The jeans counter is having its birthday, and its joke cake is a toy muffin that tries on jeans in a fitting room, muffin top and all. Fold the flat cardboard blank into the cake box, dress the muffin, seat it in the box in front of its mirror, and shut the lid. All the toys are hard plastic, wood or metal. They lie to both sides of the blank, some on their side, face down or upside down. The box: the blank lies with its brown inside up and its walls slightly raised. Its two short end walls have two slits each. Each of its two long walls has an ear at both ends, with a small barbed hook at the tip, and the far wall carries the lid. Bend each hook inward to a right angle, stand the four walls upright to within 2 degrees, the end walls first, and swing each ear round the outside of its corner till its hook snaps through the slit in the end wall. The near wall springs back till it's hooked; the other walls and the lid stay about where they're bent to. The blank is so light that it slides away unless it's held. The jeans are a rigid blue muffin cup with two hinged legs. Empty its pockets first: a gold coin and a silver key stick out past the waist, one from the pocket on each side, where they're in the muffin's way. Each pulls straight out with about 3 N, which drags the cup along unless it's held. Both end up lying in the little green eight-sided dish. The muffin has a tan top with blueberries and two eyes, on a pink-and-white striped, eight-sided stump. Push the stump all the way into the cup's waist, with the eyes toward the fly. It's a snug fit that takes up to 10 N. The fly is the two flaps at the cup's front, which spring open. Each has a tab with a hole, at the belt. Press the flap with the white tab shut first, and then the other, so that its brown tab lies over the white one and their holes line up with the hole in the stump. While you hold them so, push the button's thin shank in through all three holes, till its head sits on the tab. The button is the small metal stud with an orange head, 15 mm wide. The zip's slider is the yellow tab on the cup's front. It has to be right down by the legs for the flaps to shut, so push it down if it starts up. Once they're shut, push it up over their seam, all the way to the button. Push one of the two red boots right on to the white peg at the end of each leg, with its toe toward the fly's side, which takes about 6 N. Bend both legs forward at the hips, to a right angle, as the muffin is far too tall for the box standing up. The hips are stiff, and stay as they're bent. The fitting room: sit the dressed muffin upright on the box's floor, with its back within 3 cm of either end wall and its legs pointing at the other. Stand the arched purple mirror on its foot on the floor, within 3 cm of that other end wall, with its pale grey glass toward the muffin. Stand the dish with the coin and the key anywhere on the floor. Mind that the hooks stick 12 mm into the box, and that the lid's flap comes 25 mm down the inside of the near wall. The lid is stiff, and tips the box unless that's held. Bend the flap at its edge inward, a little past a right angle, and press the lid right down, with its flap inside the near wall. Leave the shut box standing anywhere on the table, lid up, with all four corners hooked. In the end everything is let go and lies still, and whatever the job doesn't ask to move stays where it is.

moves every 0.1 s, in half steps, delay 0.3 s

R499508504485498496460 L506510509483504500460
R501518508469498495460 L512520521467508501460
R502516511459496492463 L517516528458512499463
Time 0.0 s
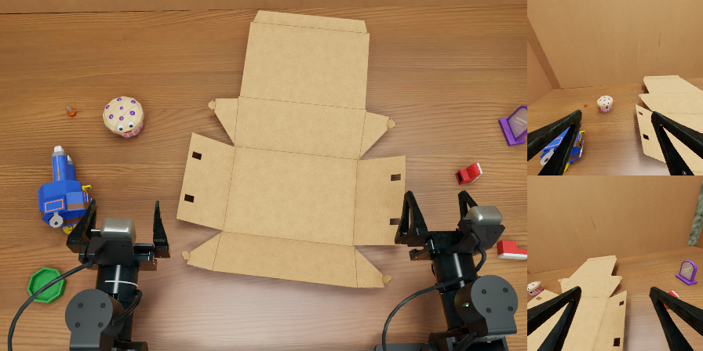C570 R569679303491507599598521508088 L450677299499507600600510500088

R498496513463494493481 L521496528462514497481
R494490515466490492491 L522490531465514497491
R494494515465488494500 L521490533465514497500
R495494516465488497500 L522492534465514494500
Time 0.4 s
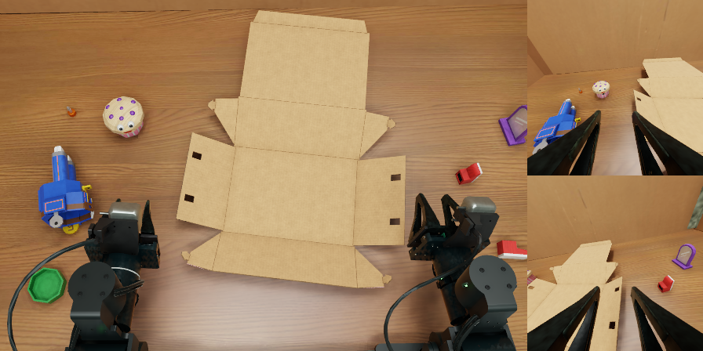C570 R570686304492528596598520502035 L451685302502530595599509495035

R494494518466488499500 L524492535465516494500
R490494520464486501500 L523490537466516492500
R492494521466486502500 L523490540466514492500
R492494524466486505500 L522490541466514489500
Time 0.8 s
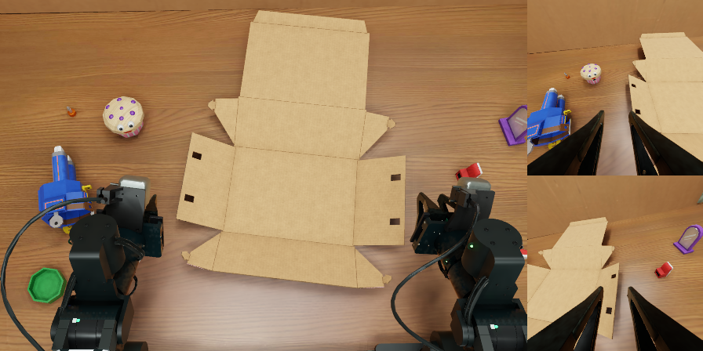C570 R571689305491553584598518499031 L454689306508556583599504487030

R492494524466486505500 L521488543468512489500
R492494524467486508500 L522490544467512488500
R492494527467486511500 L519494544467512488500
R492496527469488512500 L521496546465510487500
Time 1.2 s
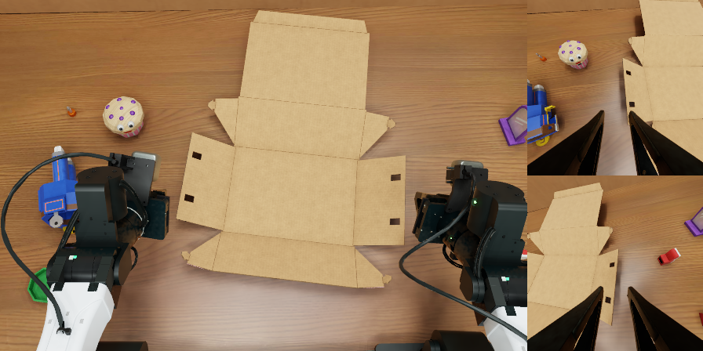C570 R571693306487574566598518498031 L457694310515577562598495482030

R491496528469488515500 L521496546466510485500
R491500528468488516500 L521498548466508485500
R493500530467490518500 L521498548468508483500
R493500530471490519500 L520500547469506485500
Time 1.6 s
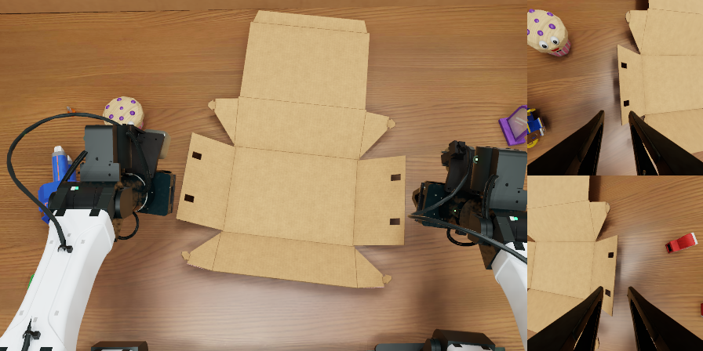C570 R571697307482588544597522496031 L460698314522590537597484481030

R493498530477492518500 L518498543475504484500
R492496527484492515500 L515496541481504486500
R492492524493494512500 L510490530491502488500
R493492522496494512500 L509490529494502491500
